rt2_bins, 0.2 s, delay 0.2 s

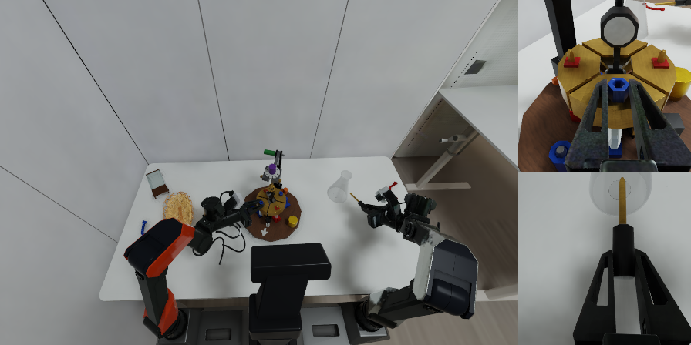R 319 -370 91, 73 36 -59, 43 -90 -1, 15. L 332 22 127, 45 -88 -13, -89 -45 0, 16. Camera -75 21 831, 62 0 -79, -3 -100 -2

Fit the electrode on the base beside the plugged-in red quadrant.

0 114 145 136 129 127 127 255 128 128 128 128 128 128 255
